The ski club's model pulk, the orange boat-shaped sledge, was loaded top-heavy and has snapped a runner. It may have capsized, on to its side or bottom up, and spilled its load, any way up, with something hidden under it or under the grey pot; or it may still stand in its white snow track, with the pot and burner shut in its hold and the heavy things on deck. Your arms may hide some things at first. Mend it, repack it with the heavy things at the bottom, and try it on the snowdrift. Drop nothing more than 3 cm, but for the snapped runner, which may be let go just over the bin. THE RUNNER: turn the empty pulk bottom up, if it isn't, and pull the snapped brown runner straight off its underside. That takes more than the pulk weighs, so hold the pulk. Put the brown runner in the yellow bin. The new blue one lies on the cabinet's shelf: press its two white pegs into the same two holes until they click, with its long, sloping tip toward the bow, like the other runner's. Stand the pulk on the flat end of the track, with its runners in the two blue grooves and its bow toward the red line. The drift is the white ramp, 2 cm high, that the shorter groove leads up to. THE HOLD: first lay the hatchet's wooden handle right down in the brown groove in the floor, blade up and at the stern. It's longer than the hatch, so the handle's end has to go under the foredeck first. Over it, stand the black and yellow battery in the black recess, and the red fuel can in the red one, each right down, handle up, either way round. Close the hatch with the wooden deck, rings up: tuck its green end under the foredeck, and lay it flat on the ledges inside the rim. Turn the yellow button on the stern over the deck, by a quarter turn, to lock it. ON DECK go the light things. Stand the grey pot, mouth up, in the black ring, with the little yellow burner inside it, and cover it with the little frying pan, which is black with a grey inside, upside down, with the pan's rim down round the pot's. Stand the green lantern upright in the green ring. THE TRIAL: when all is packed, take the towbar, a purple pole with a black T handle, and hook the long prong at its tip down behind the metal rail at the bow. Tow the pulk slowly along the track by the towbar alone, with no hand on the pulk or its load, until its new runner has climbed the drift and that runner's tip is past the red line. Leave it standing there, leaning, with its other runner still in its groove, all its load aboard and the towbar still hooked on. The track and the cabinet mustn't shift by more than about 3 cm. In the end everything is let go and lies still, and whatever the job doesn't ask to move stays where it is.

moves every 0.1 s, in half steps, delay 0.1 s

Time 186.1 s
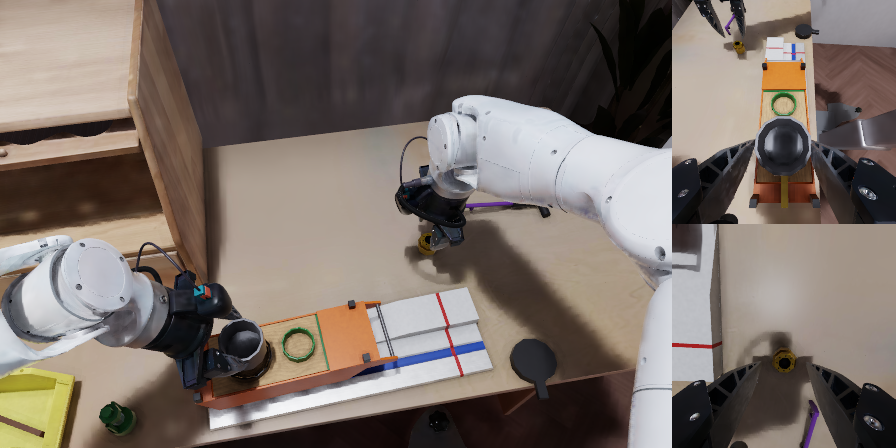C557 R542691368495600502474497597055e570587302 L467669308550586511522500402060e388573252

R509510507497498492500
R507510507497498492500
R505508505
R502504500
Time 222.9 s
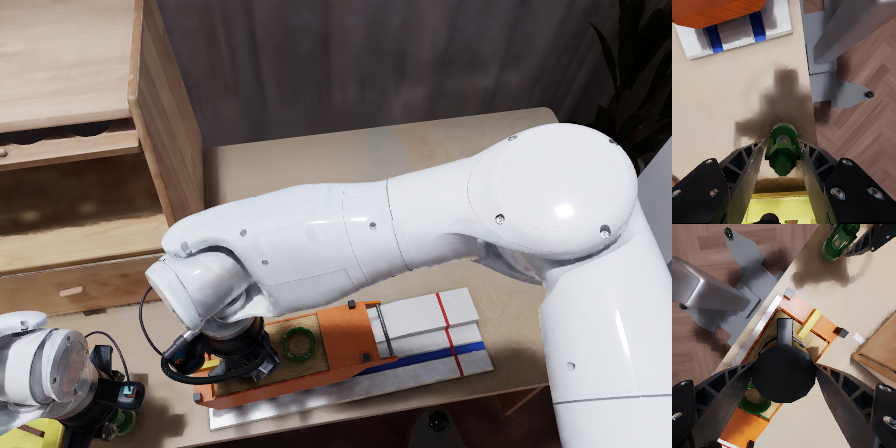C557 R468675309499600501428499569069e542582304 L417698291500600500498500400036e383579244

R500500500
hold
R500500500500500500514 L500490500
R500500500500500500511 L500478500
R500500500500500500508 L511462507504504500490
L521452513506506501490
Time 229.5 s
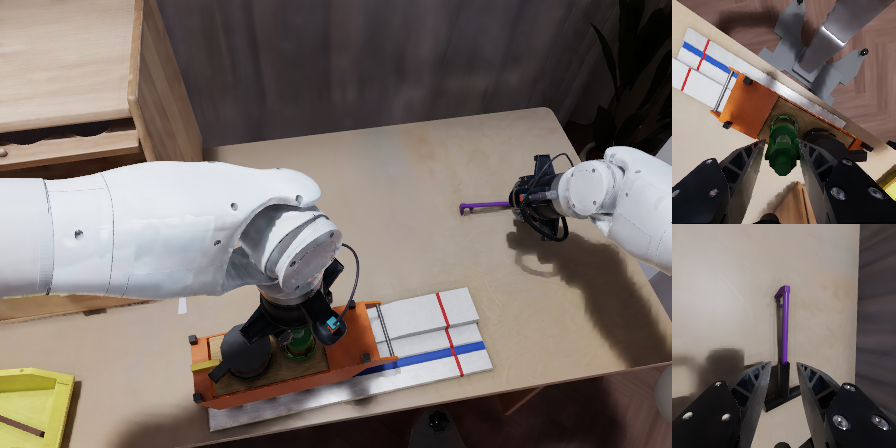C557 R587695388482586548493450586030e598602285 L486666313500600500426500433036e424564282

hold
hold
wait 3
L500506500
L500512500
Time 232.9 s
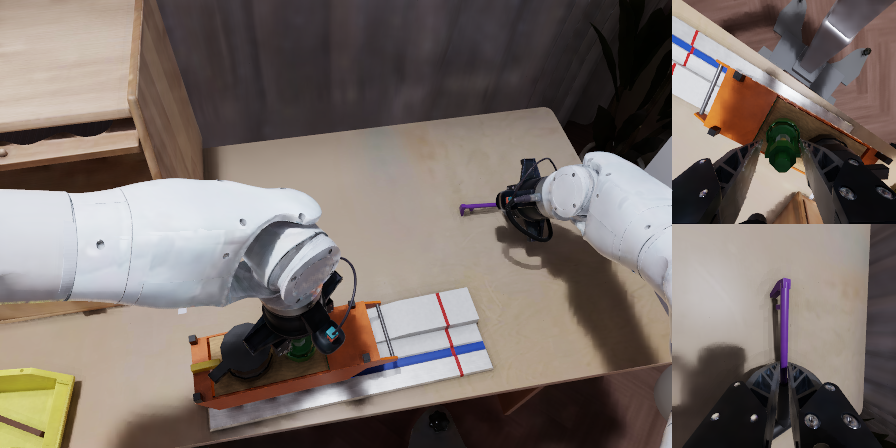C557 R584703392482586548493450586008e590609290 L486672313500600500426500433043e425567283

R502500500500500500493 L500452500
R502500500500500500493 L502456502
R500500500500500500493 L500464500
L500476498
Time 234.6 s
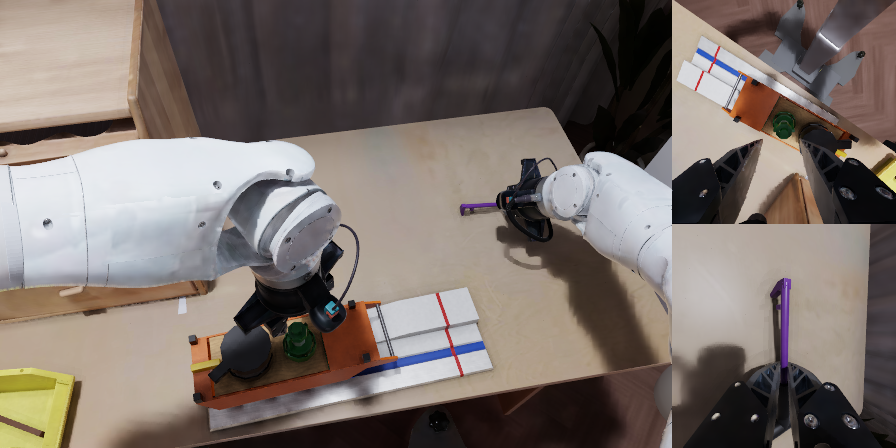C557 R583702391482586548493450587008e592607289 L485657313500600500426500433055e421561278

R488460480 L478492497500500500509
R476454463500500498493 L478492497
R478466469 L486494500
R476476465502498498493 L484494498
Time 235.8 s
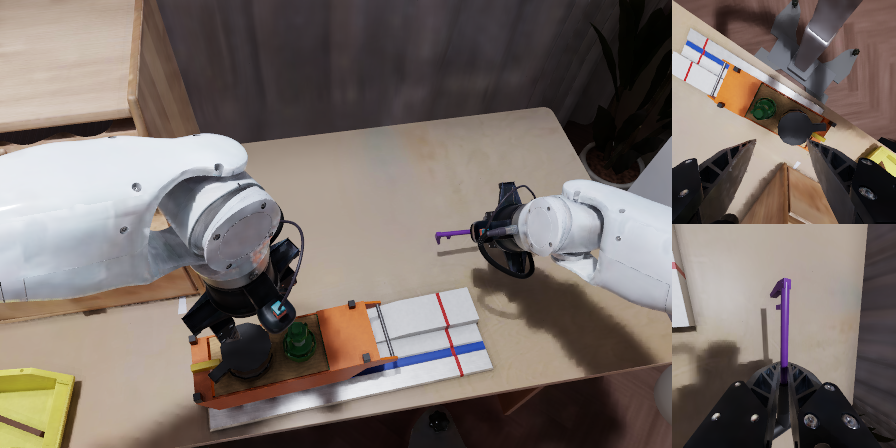C557 R566689367485586548490450586008e608596273 L473653311501600500426500433060e411559271

R470482452 L472490497
R459480443e518504468 L468490496
R473484460502498498493e513506475 L478494497
R473488460 L480492498
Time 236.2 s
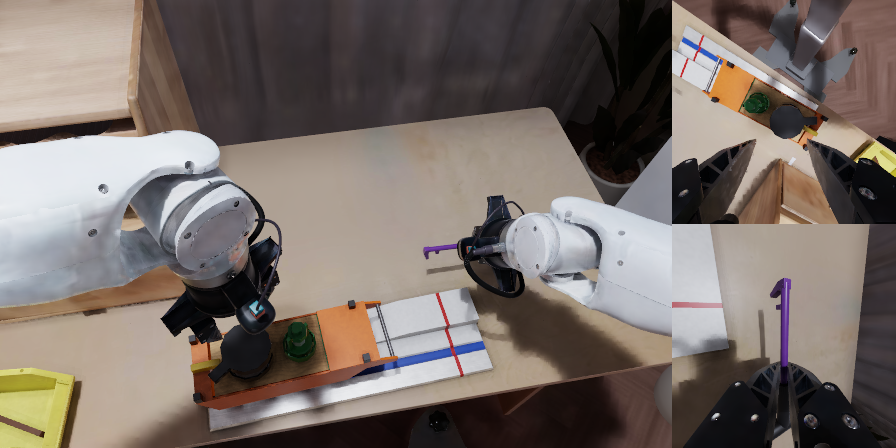C557 R559685356486587548488450586008e611596268 L467651311501600500426500433060e407559267

R468486450 L474490497
R461480443500498498493 L470488496
R472484462 L478492497
R470486462 L480494498
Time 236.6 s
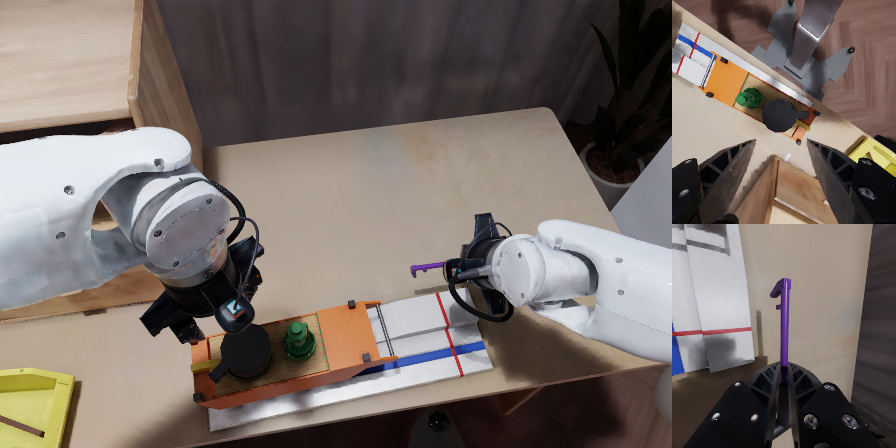C557 R552683348487587548487451586008e613596265 L463649310501600500426500433060e404559264

R468482452502500496493 L476492497
R458480445 L474490497
R470486462 L482492498
R474486465500498498493 L488496499
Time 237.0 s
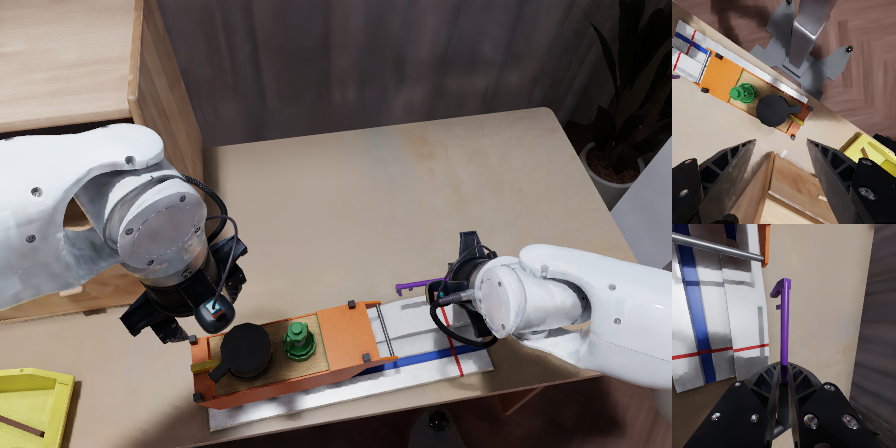C557 R545679338488587549486450585008e613596264 L458648309501600500426500433060e401558261

R475486461 L488496499e501484490
R470486462 L488496499e503482488
R475490471 L490496499
R481492477 L494498497
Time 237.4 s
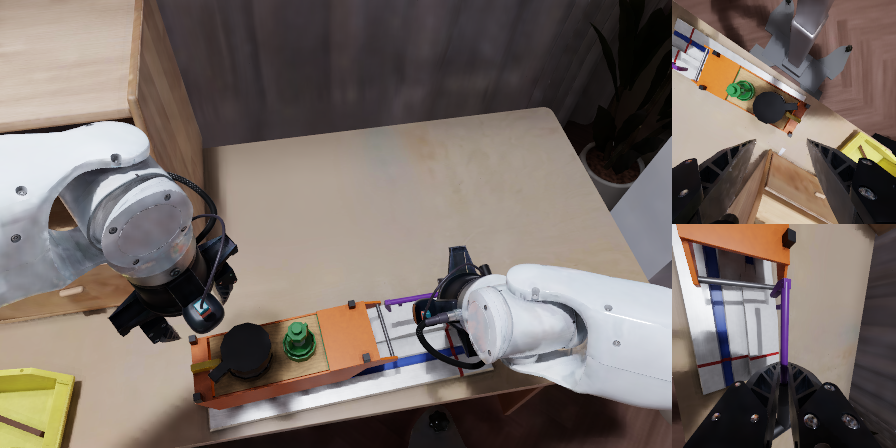C557 R541677331489587549485450585008e613596265 L456647309500600500426500433060e401557259

R486494484500498498493
R490496487 L494498499
R489496489 L492496499
R491496489 L492496499
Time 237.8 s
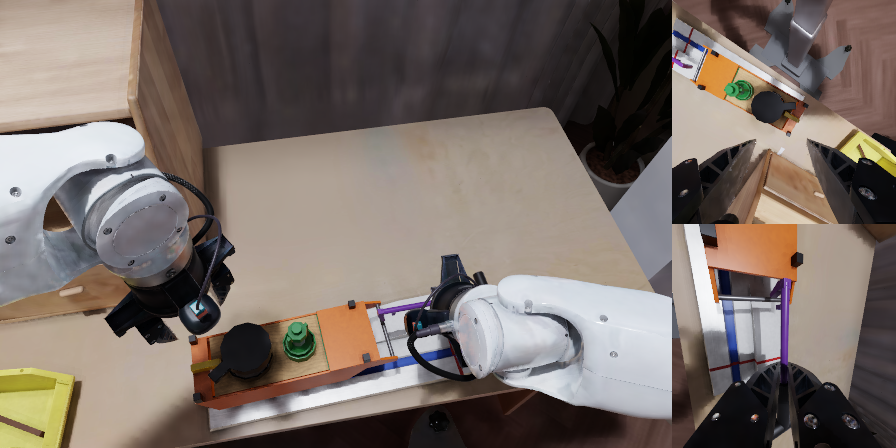C557 R538676328490587549484450585008e613596265 L455647309501600500426500433060e400556259

R491496489 L492498499e505488493
R491496489 L492498499e505486493
R489496489 L492496499
R493498493 L496498500
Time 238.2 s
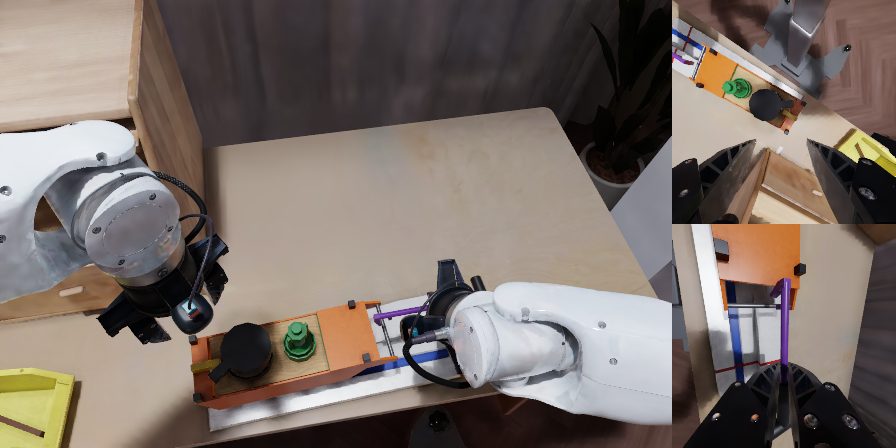C557 R537675325490587548484450585008e613596266 L454646309500600500426500433060e400555257

R496498498
hold
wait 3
R500508500500500496493
R502518500
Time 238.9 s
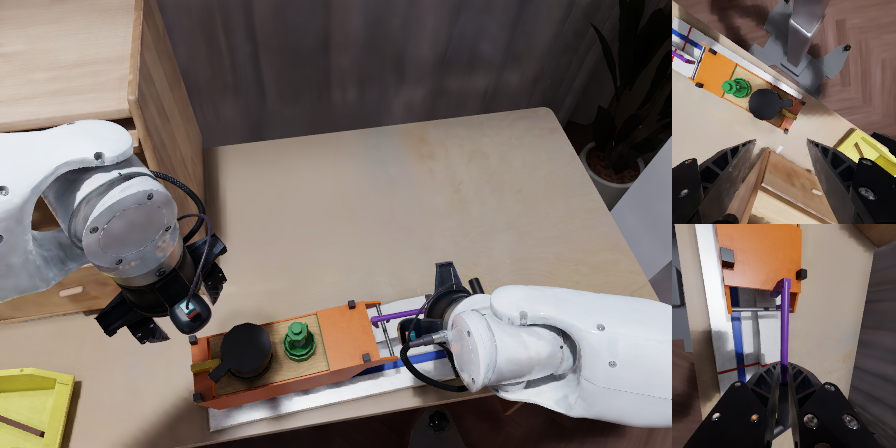C557 R536675325491587549484450585008e612596267 L454646309500600500426500433060e400555257

R502530500
R504534500500500498493
R502522496
R506520497
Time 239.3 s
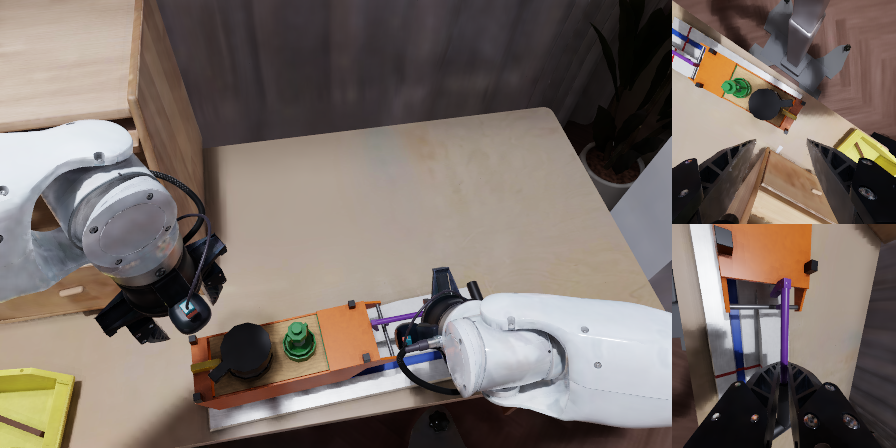C557 R537680325491587549483450585008e611598268 L454646309500600500426500433060e400555257

R508520501
R508518499
R508514501
R508514501
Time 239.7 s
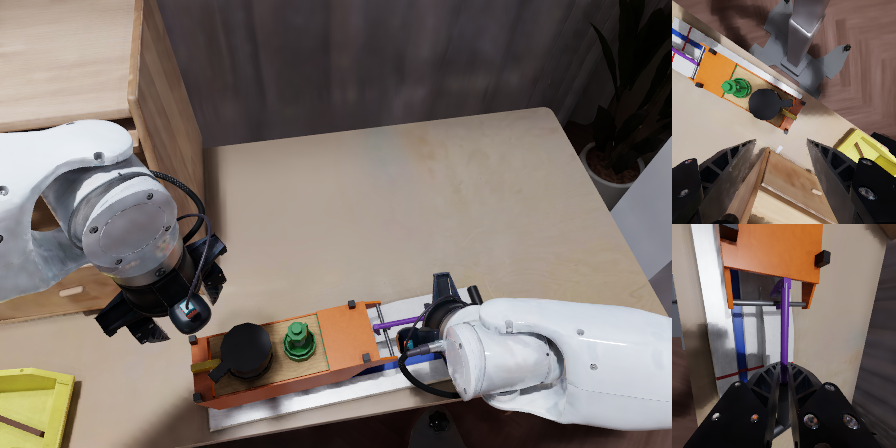C557 R537683325491587549483450585008e611598268 L454646309500600500426500433060e400555257

R510514501
R510512501
R510510501
R510512501
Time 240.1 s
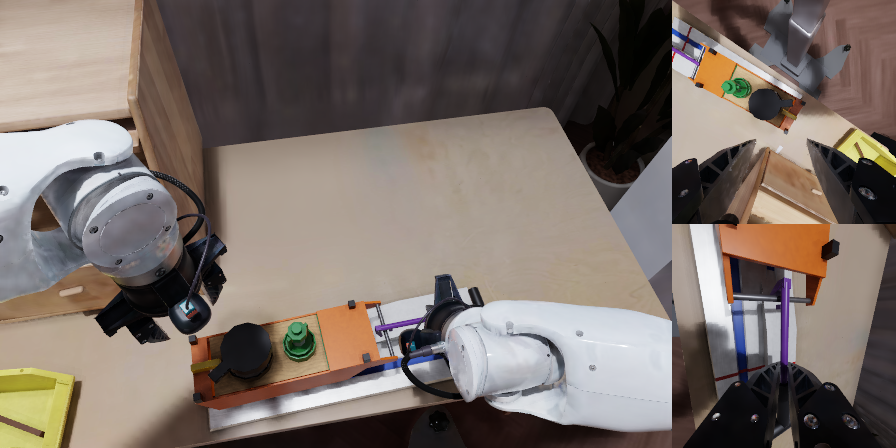C557 R539685325491587549483450585008e612599268 L454646309500600500426500433060e400555257

R508508501
R506504499
R504502500
hold
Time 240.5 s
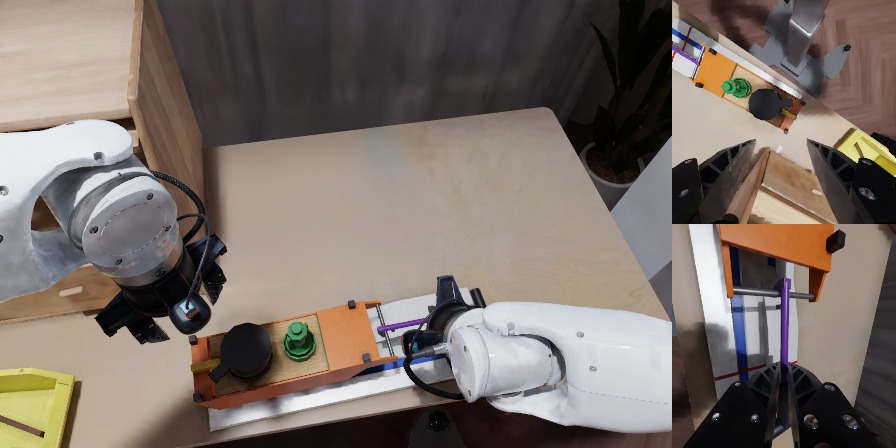C557 R539686326491587549483450585008e612599267 L454646309500600500426500433060e400555257

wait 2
R506502499
R510502501
R520500502
R528500503
R534498506
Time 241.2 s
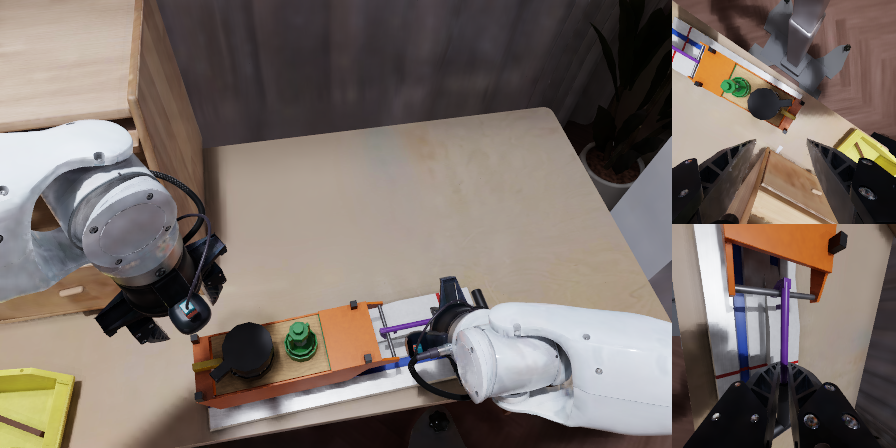C557 R542686325490587549482451585008e613598264 L454646309500600500426500433060e400555257

R535498506
R537498509500502500492
R537498509
R537496507
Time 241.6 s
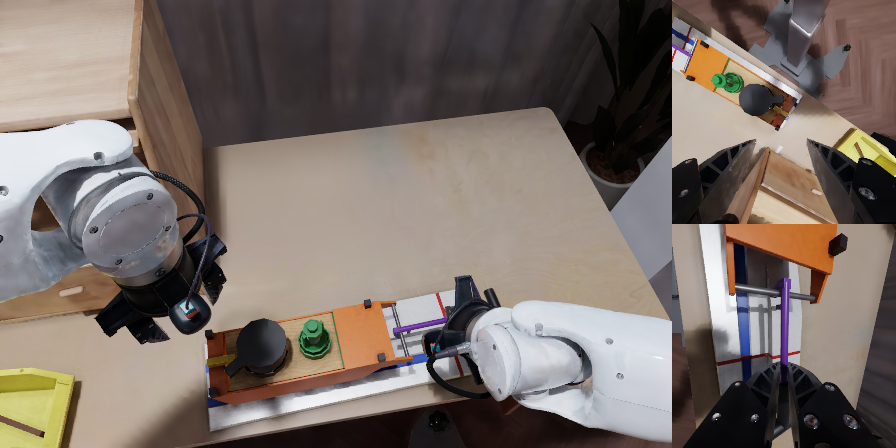C557 R547686326490587548482451585008e615597259 L454646309500600500426500433060e400555257

R536496504
R536494504
R538496505
R538496505
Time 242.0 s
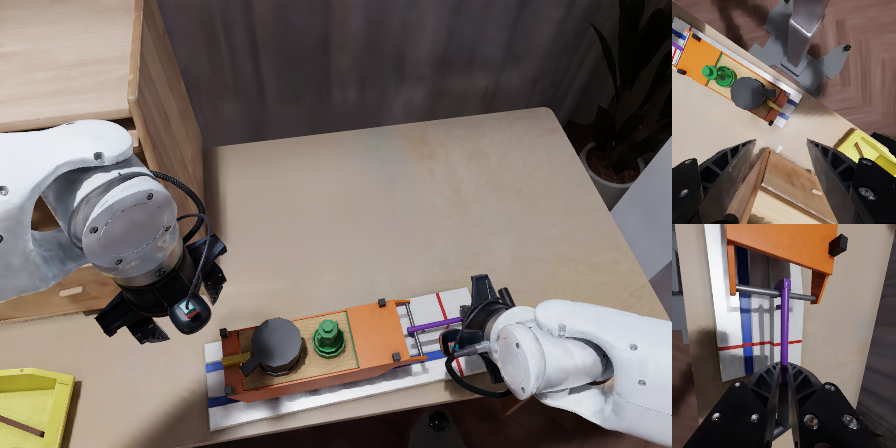C557 R552686325489587548482451585008e617596253 L454646309500600500426500433060e400555257

R538496503
R540496503
R540496505
R540496505
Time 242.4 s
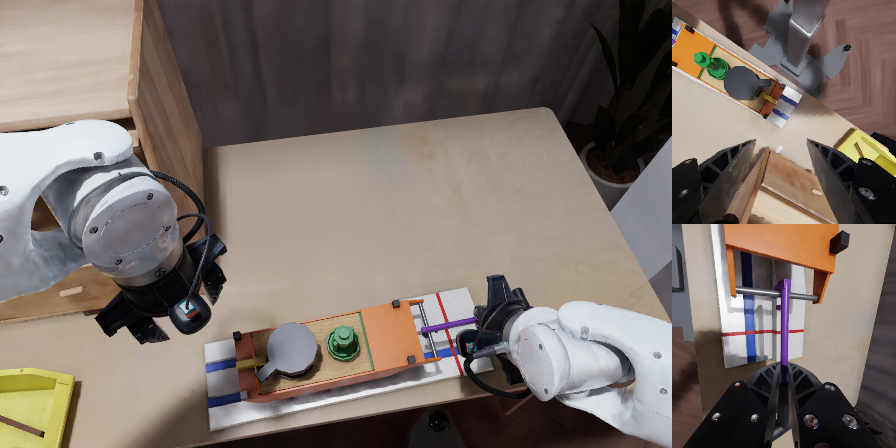C557 R558685325489587548482451585008e619595247 L454646309500600500426500433060e400555257

R542496505
R542496505
R542496505
R539496507
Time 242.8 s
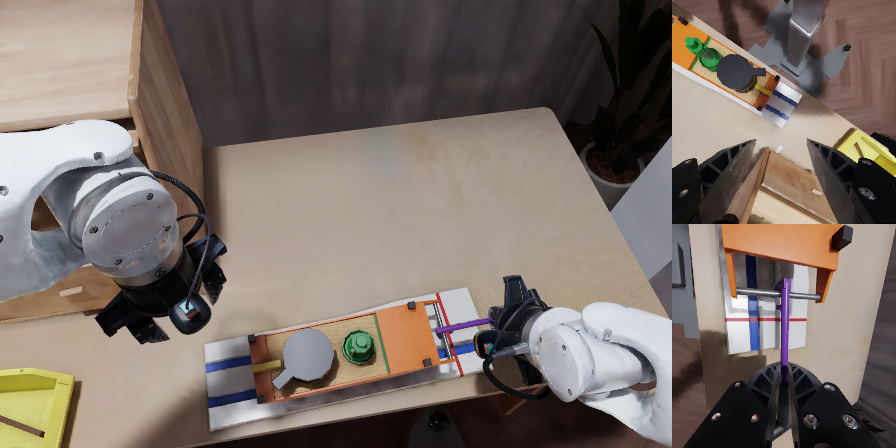C557 R564685324489587548482451585008e620595241 L454646309500600500426500433060e400555257

R539494507
R540494505
R542494505
R542494505
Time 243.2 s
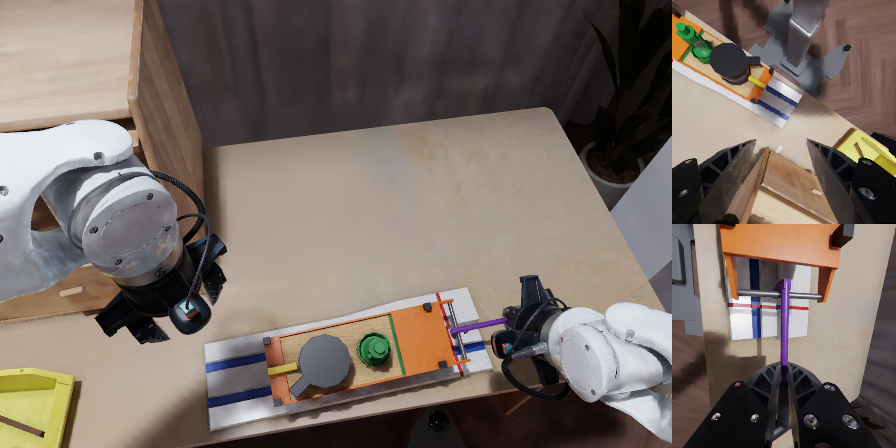C557 R568684324489587548482451585008e620594237 L454646309500600500426500433060e400555257

R539494507
R539496509
R539496509
R541496511
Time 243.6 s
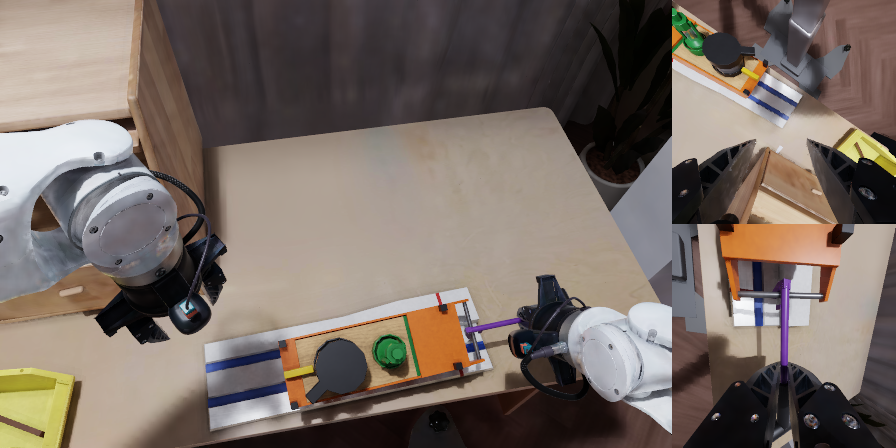C557 R575684324489587548482451585008e620594233 L454646309500600500426500433060e400555257

R541496511
R539496513
R537496513e501488494
R537496511e501486494
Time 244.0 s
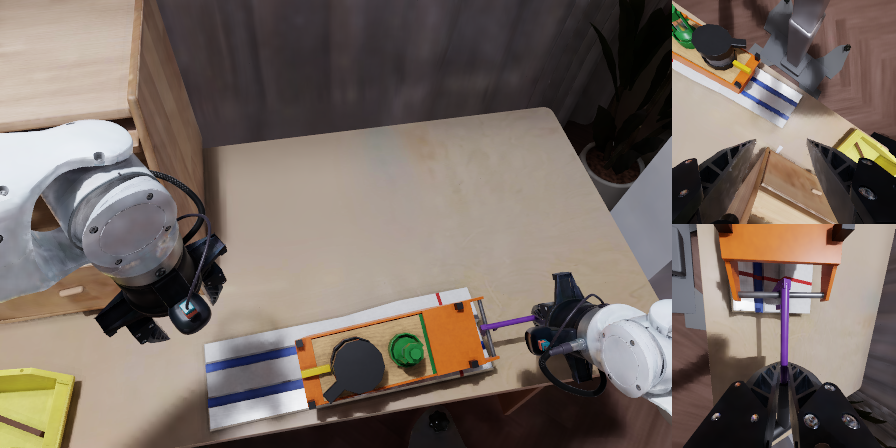C557 R580684326489587548482451585008e620593231 L454646309500600500426500433060e400555257

R537498509
R537498509
R539498509
R539498509
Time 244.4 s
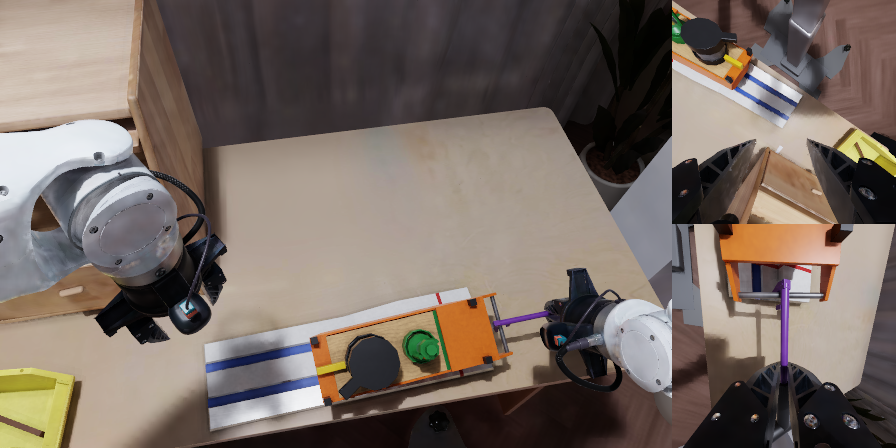C557 R585684327489587548482451585008e620592230 L454646309500600500426500433060e400555257

R539498509
R539498509
R539496509
R533500508502504504493
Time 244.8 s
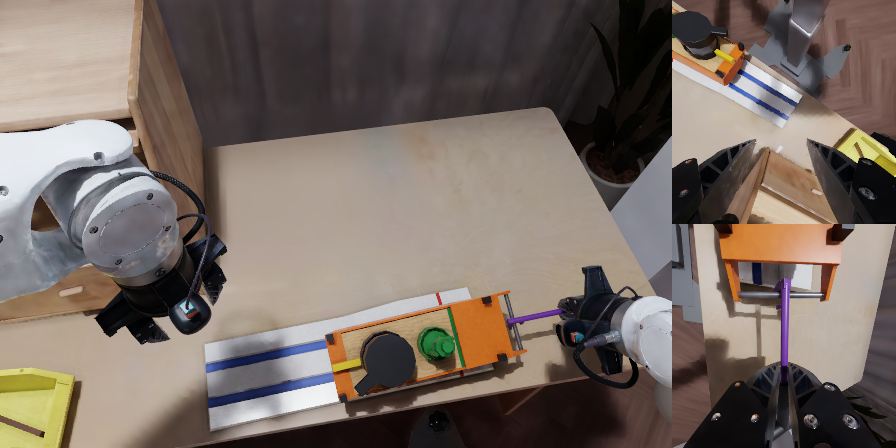C557 R591684328489587548482451585008e620592229 L454646309500600500426500433060e400555257

R527502507499504510493
R515512506495502524493
R505518505496502534493
R503524504494502535493
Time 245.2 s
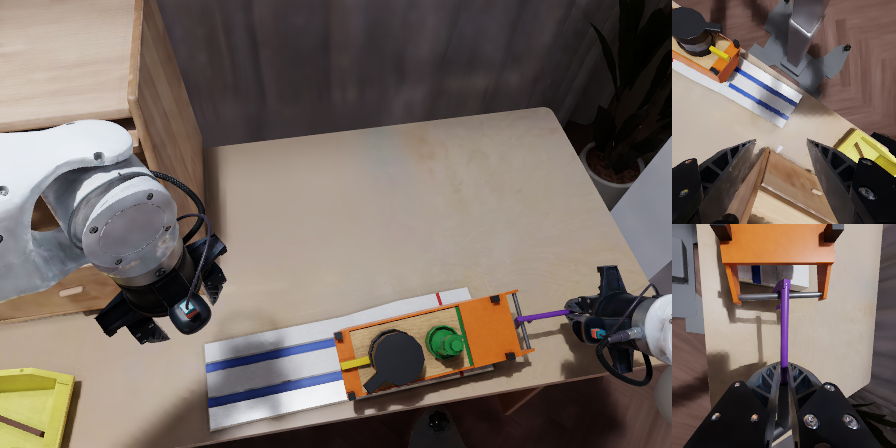C557 R592687328472585545493452587008e620592230 L454646309500600500426500433060e400555257

R502524504494502534493
R502514504498502520493
R502514502496502516493
R500516502496502520493
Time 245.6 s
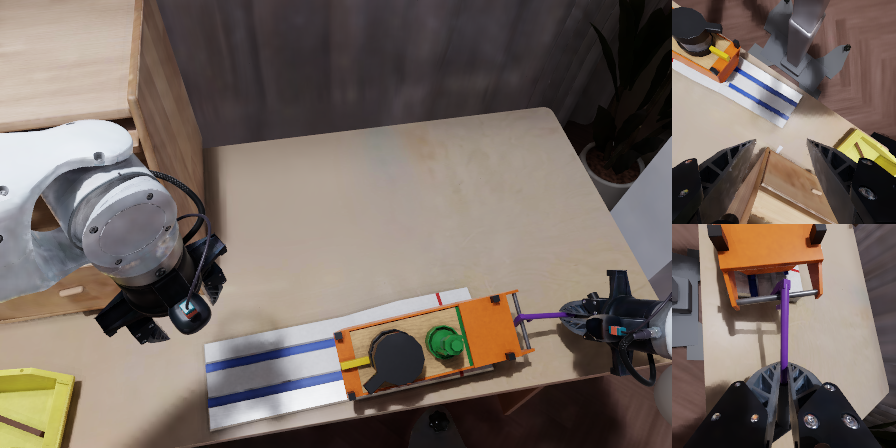C557 R592690328457580542502454589008e620593234 L454646309500600500426500433060e400555257

R500516502496500520493
R500514502496500516493
R500514500496500516493
R498514500496500518493
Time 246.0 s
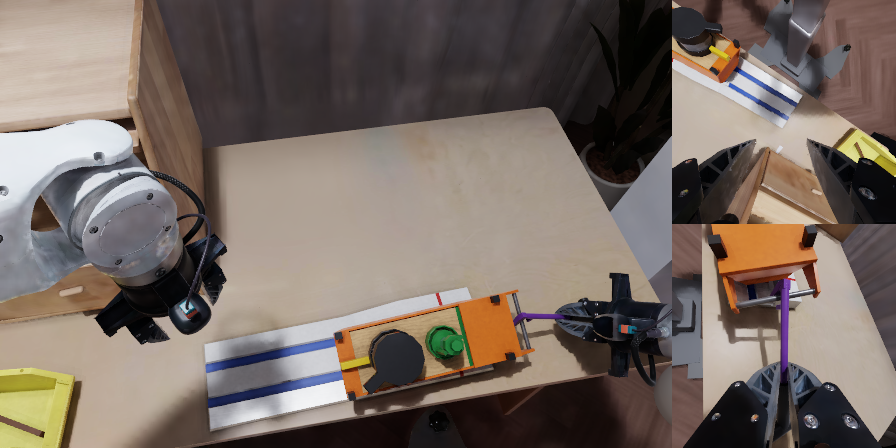C557 R591692328447575540507457590008e620594238 L454646309500600500426500433060e400555257

R500514500496502514493
R502508500
R502504500
R504502502
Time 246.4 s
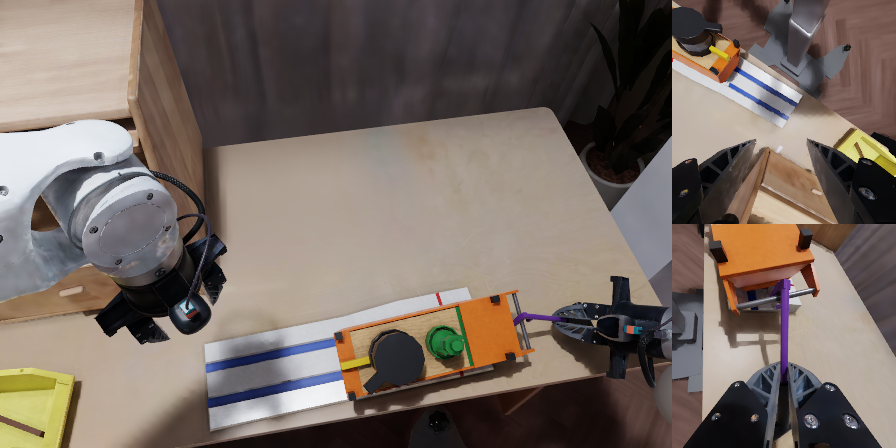C557 R590694328443572539510458590008e620595241 L454646309500600500426500433060e400555257

R504502502
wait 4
R502502500500500498527
R502502500500500498527
R498500498500500500519
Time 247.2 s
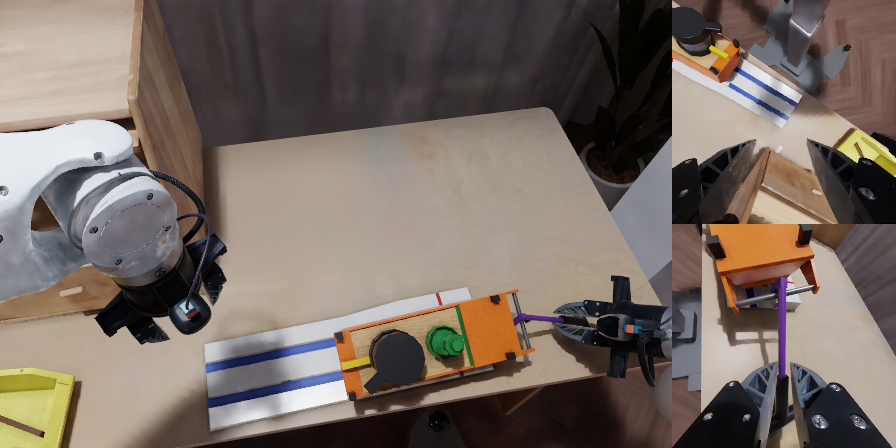C557 R591694328444573540510458590030e620595242 L454646309500600500426500433060e400555257

hold
hold
hold
hold
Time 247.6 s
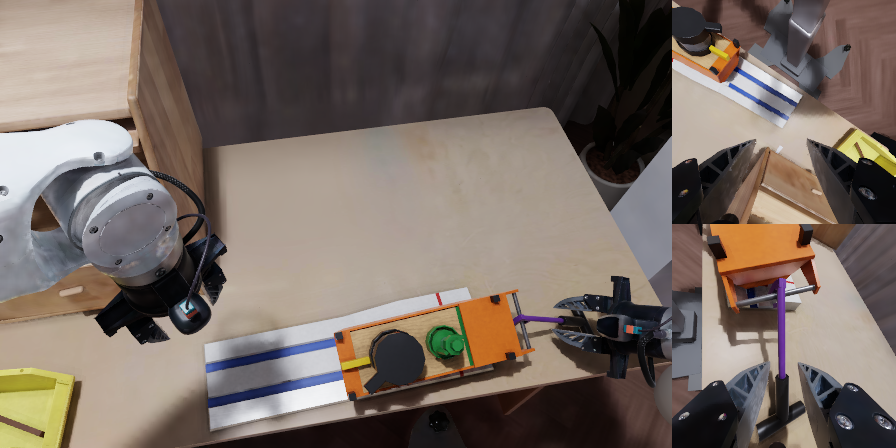C557 R591694328444572540510458590033e620595241 L454646309500600500426500433060e400555257

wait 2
R504494497
R509488495
R517462492
R519440490
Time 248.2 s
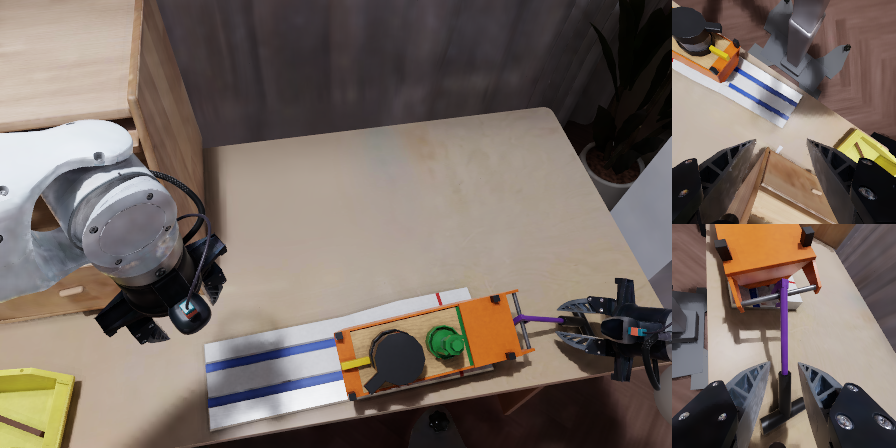C557 R592692326444573538510460591033e620594238 L454646309500600500426500433060e400555257

R519420496
R510412499
R503426504
R501448506
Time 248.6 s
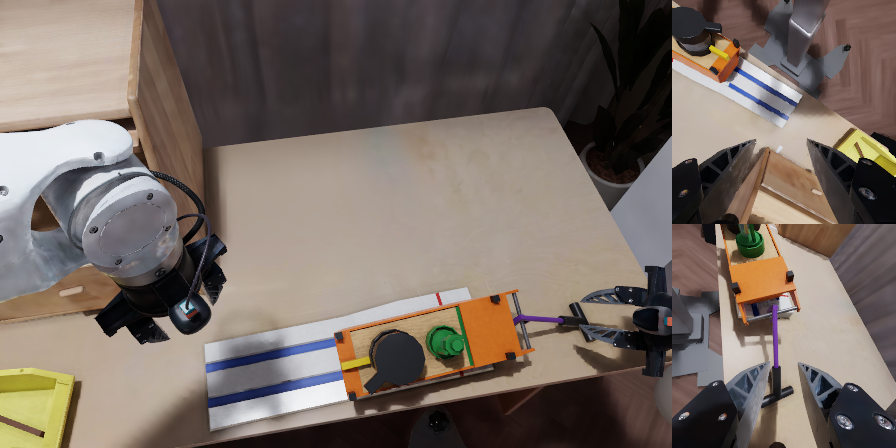C557 R595677324444573539510459591033e620592229 L454646309500600500426500433060e400555257

R500474504
R500488504
R500496502
R500496504
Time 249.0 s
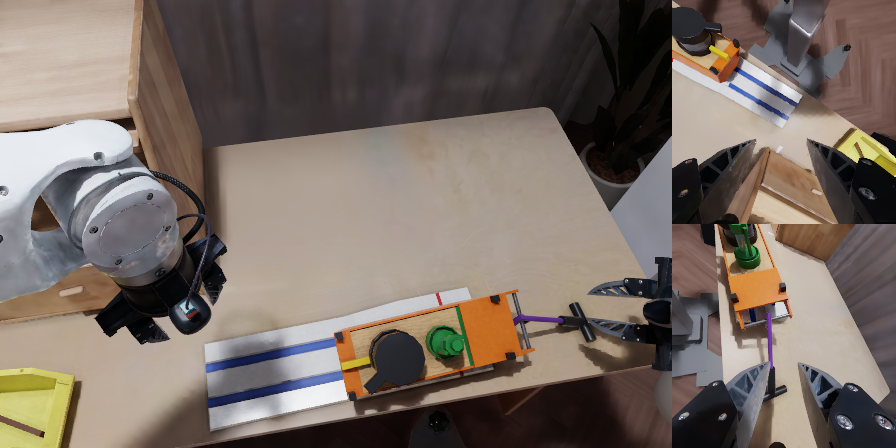C557 R595674325444573540510459590033e620592227 L454646309500600500426500433060e400555257

R498496504
R500496504
hold
hold
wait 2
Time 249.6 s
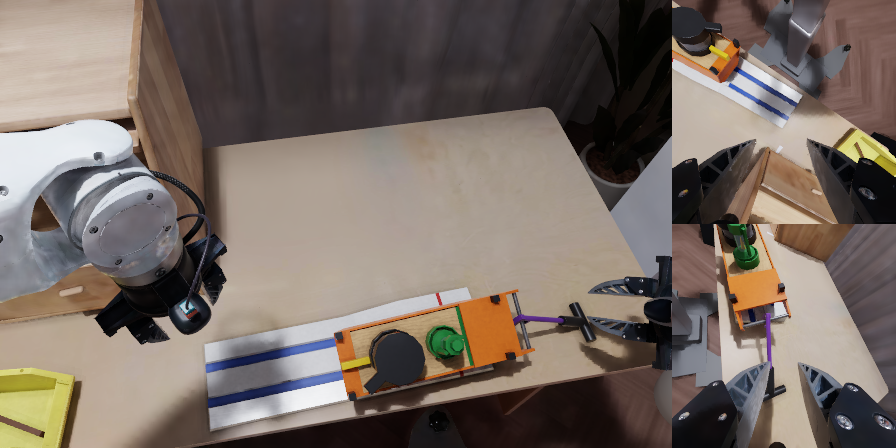C557 R595673325444573540510459590033e620592227 L454646309500600500426500433060e400555257

hold
hold
hold
hold
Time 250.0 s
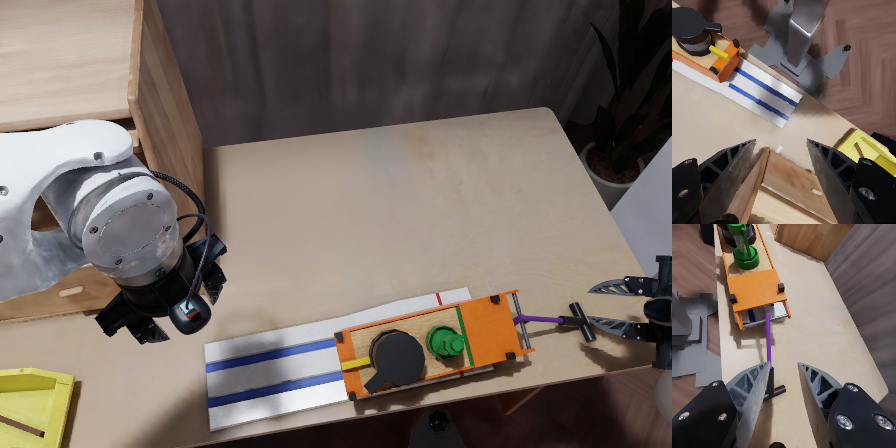C557 R595673325444573540510459590033e620592227 L454646309500600500426500433060e400555257

hold
hold
hold
hold
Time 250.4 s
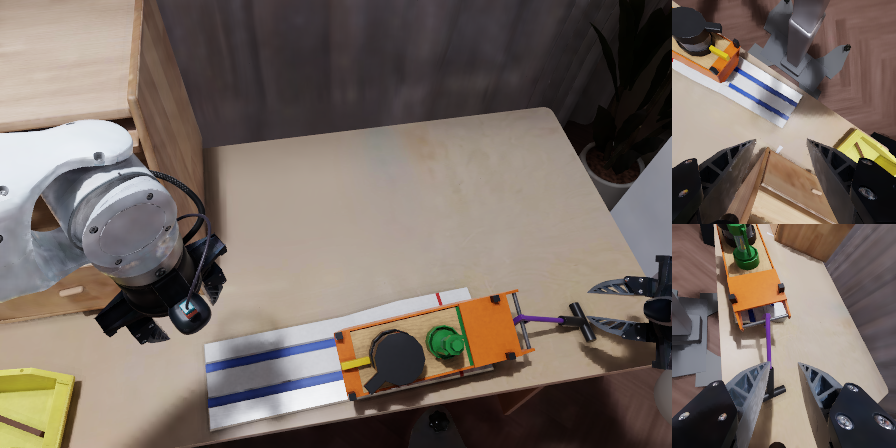C557 R595673325444573540510458590033e620592227 L454646309500600500426500433060e400555257

done
